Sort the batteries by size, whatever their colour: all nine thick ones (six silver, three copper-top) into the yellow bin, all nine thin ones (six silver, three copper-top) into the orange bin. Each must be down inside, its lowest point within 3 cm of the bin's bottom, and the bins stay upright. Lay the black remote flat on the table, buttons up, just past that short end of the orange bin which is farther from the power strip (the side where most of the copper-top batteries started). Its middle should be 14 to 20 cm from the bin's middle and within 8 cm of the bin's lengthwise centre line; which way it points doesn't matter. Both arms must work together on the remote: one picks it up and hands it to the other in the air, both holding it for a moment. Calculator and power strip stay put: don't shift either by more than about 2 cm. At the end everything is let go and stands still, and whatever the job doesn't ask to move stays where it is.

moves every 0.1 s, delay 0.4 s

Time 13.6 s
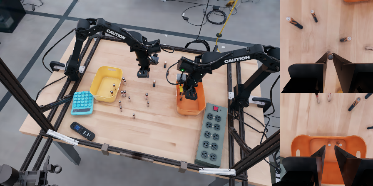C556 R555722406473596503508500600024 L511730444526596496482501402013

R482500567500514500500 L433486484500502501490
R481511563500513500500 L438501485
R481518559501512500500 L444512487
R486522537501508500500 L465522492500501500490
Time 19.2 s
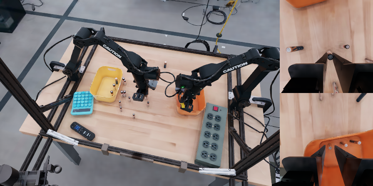C556 R553727394474596508526499596024 L508734408526596492468501405013

R440499503500490500500 L440485532500496501490
R440509503500490501500 L440487532500496500490
R451526502500492500500 L441493532500495500490
R461537502501494500500 L442497531500496500490
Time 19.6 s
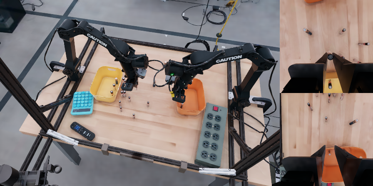C556 R537711395473596505517499599024 L492722417526596493471501404013

R478534501501497500500 L459506521
R489525501 L476512512500498500490
R496512500 L490509505
R499505500 L497503502
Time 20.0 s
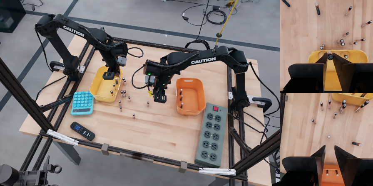C556 R516718396473596501504500600024 L468717430527596495478501402013

hold
hold
hold
R498507500 L500508500
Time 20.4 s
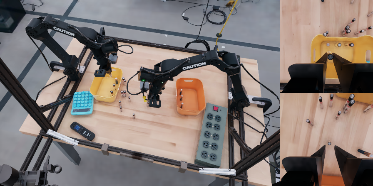C556 R511727396473596501502499600024 L459719435527596496480501402013

R497514500 L500516500
R496522500 L500528500
R496525500 L500536500
R497520500 L500530500
R498513500 L500519500
R498506500500500500475 L500509500500500501518
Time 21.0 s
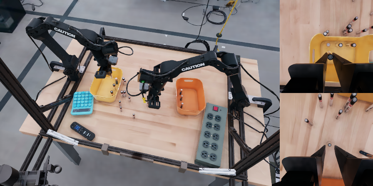C556 R511730396473596501502499600024 L459724435527596496480501402013

R499504500500500500475 L500505500500500501518
R500502500500500500486 L501489500500500500515
R501501500500500500491 L503476500
R507490501500500500491 L522461499
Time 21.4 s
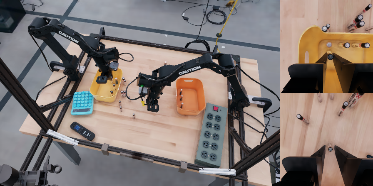C556 R510737396473596501502499600019 L459734435527596496480501402014

R512479501500500500491 L538455498500498500500
R535472505500501499491 L559466495
R556472509 L569483495500497500500
R571479512500502499491 L574497495500496500500
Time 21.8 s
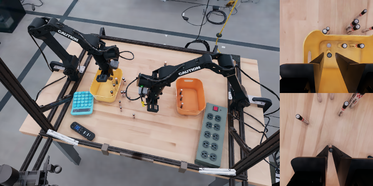C556 R510737396472596501502499600009 L461728435527596496480501402030

R574486512 L575502495500496500500
R575493511 L573508495500497500500
R573494511500501500491 L571511495500497500500
R557497509 L552514496
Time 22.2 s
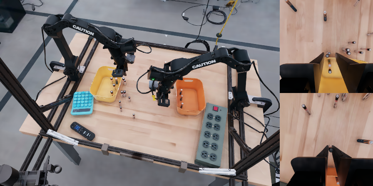C556 R526726399473596502504499600009 L485717433527596496483501401030

R540498507 L533516498
R519499503 L514510499
R506499501 L505503500
hold
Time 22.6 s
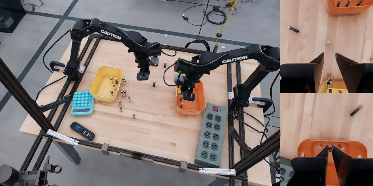C556 R554722403473596502506499600009 L513721431527596498487501401030

hold
hold
R499507499 L501507500
R499516499500501500491 L502514500499499499500
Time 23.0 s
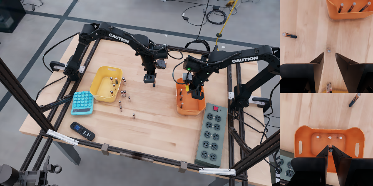C556 R562722404473596502505499600009 L519725430527596498488501401030

R500529500 L503523500
R499536501 L504527500
R500530500 L503521500
R500519500 L502513499
R500509500500500500517 L500507500500500501470
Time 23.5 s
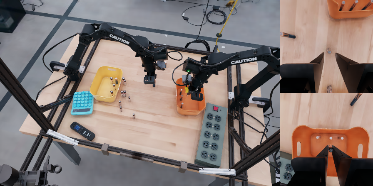C556 R562726404473596502506500600009 L519728430528596498488501401030

R500505500500500500517 L500504500500500501470
R497491500500500500514 L500501500500500500482
R495480500 L500501500500500500488
R472471500500500503500 L494491499500501500488
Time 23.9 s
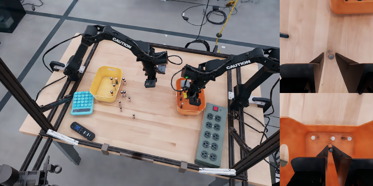C556 R562736404473596502506500600010 L520735430528596498489501401024

R453469500500500505500 L489479499500501500488
R437476500501500506500 L467471497
R433485500501501506500 L447470494500502500490
R429493499500501506500 L433476493500503501490
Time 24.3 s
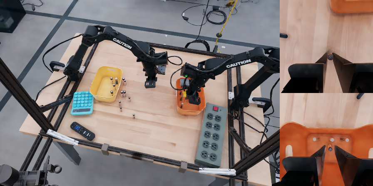C556 R559731404472596502506500600024 L520736430527596498489501401013

R428497499500500506500 L429481493500503501490
R429501500501500506500 L427485493500503500490
R430501500501500507500 L427488493500503500490
R431503500500501507500 L427493493
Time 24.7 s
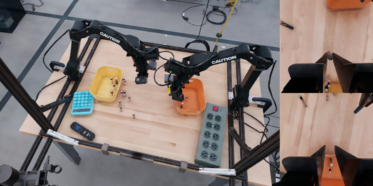C556 R534723404465594503506499600024 L505724428527596497486501401013

R433504500500500506500 L429496493500503501490
R450504501500500504500 L448506495
R466503500500500503500 L468512497
R484502500 L487509499
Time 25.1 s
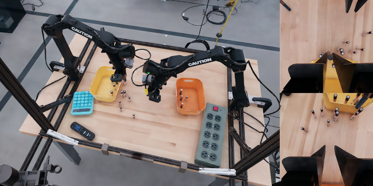C556 R506725404457590503507499600024 L476718426527596496482501402013

R495501500 L496503500
hold
hold
hold
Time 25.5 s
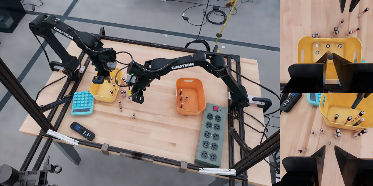C556 R488727404452588503507500600024 L458719424526596495480501402013

R498508501 L500508500
R496515501 L500516500
R494521501 L500528500
R493524501 L501535500
R495520501 L500529500
R497514501 L500519500
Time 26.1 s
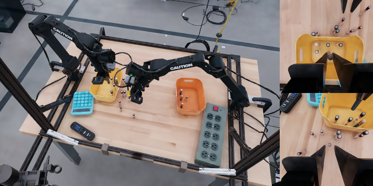C556 R486728404452587503507500600024 L457721424527596495481500402013

R498506501501500500475 L500509500500501499518
R499503500501500500475 L500505500500500500518
R500501500500500500486 L500497500500500500515
R500500500500500500491 L500492500
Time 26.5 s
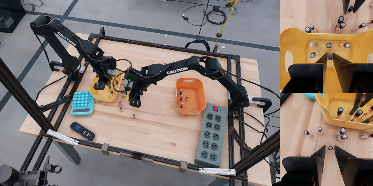C556 R484737404452588503507500600024 L457733424527596495480500402013

R509493499500500498491 L500484500
R517484498500500497491 L500478500
R541480494499500493491 L500476500
R560481492499500490491 L500478500
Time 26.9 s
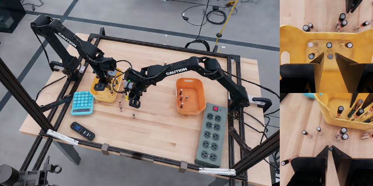C556 R484738405452587504507499600009 L457734424527596495480501402030

R572486490499500488491 L503484498500499501500
R574489489499500487491 L505489496500497501500
R576492490499500487491 L512494491500494502500
R576493490499500487491 L518497487500490504500
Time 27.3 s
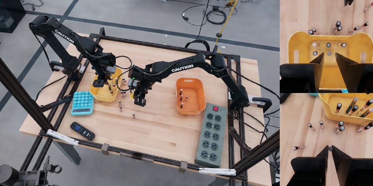C556 R495732403458590504507499600009 L457725424527596495480501402030

R576494489499500487491 L524500483500487506500
R576494490499500487491 L527503481500485507500
R574495490499500488491 L525504482500487506500
R573496490499500488491 L522504485500489505500
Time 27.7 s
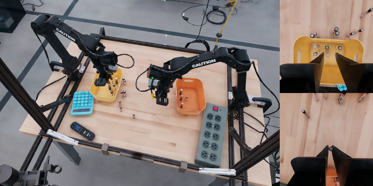C556 R525726399474596502507500600009 L460722422525597497486501401030

R556497492499500490491 L515503489500492503500
R539498495500500493491 L510502492500494502500
R519499498500500497491 L505501496499497501500
R506500499 L502500499
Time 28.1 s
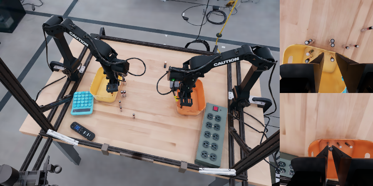C556 R555722395491600501507499600009 L470723415517599501504501400030

hold
hold
hold
hold
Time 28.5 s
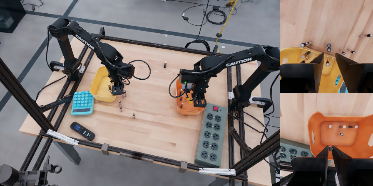C556 R568721393499600501507499600009 L474723412514599502511501401030

R500508500 L500508499
R500516500 L501515499
R500528500 L501520500
R499535500 L501520500
R500529500 L501517500
R499519500 L501513500
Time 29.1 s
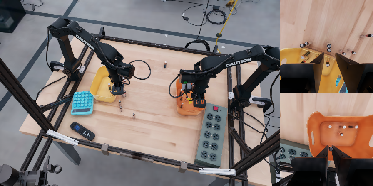C556 R568723393498600501507499600009 L474725412514599502511500401030

R499509500500501500517 L501509500
R500504500500501500517 L500507500
R499489500500500500514 L499504500501500501471
R497477500 L500503500501500501471
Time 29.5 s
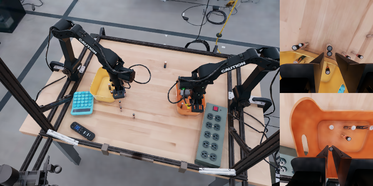C556 R568734393498600501507499600009 L474732412514599502511500401030

R477461499500500506500 L501502500500500500483
R461453498501501510500 L500501500500500500488
R441462497501502514500 L498498498500500500488
R432477497501502515500 L497495496500500500488
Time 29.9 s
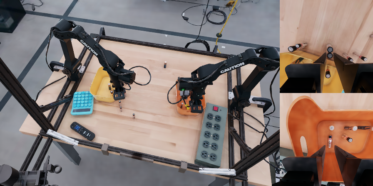C556 R567733393498600501508499600024 L474735412514599502511501401016

R425490497501502517500 L496488496
R424495496502501518500 L498481497
R424501497502502517500 L498470500
R425505497502502517500 L497462500
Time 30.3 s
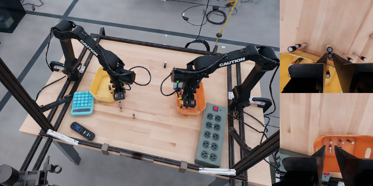C556 R550719392485599502509500600024 L474734411514599502511501401013

R425508497502502517500 L481463503500503500490
R425510497502502517500 L464469506500505501490
R427511497502502517500 L457484506500507501490
R429512497502502516500 L456496506500507501490
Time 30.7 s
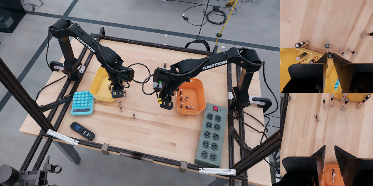C556 R520719390462592505511499599024 L473725410514599502510501401013

R447509498501501512500 L471509504500504500490
R463506499501501508500 L486514502500502500490
R482503499501500504500 L496510501
R494501500 L499503500
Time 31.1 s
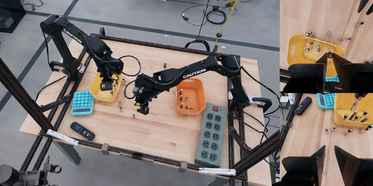C556 R490724389442581509513499599024 L460715412514599501504501400013

L500500500
hold
hold
hold
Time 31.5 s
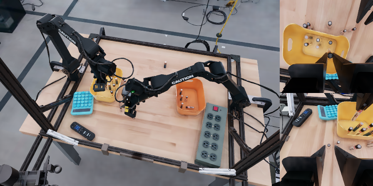C556 R477727389434575510515499599024 L454718413514599501500501400013

R497506501 L500505500
R495513500 L500510500
R492520500 L500519500
R490524501 L500526500
R492518501 L500528500
R494511500 L501525500
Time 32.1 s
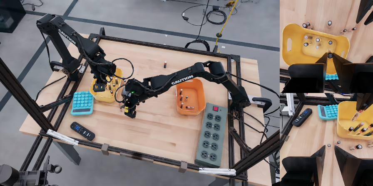C556 R477729389434575510514499599024 L454719413514599500500500400013

R497505500500500500475 L501517499
R498503500500500500475 L500511500
R499501500500500500486 L500505500500500500518
R499500500500500501491 L500503500500500500518
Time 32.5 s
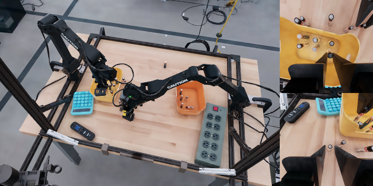C556 R474737389435575511515499599024 L454729413514599500500500400013

R508493503499500499491 L500498500500500500515
R517485505499500497491 L500494500
R540482511499499494491 L502487500500501500500
R558482515500499492491 L505482500500502499500
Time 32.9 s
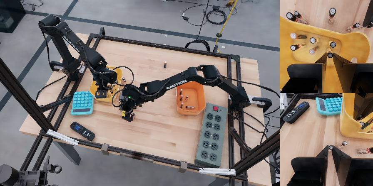C556 R473738389434575511514499599009 L454733413514599500500500400021

R570489519499499490491 L511480500500505498500
R571490520499499489491 L516481500500508497500
R572492520499498489492 L524486500500512495500
R573493519499498489491 L530490499500514494500
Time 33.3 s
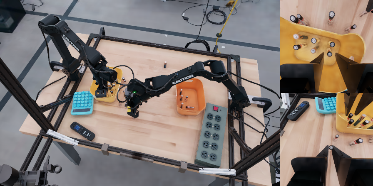C556 R484732392438578509514499599009 L455730413514599501500501400030

R573494519499498489491 L533496499500515494500
R573495520499499489491 L533500499499516495500
R573496519499498489491 L527503499499514496500
R574496520500498489491 L522503499499511496500
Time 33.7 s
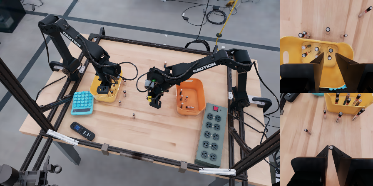C556 R513726400450587507512499599009 L462724413518598499487501401030

R573497520500498489491 L515503499499507497500
R571496519500499490491 L511502500499505498500
R554498514499499492491 L505501500
R537498510500499494491
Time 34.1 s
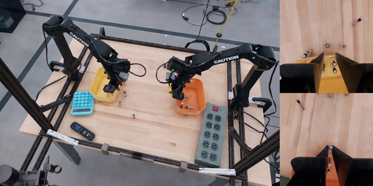C556 R542723407464593504510499600009 L474724413524597493467501406030

R517498504
R506500502
hold
hold
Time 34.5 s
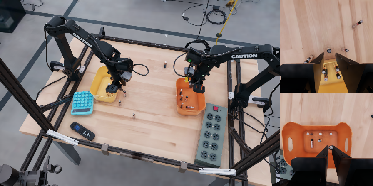C556 R567721414475597503507499600009 L477725413525596491462501407030

hold
hold
R500508499 L501507500
R499515500 L502514499
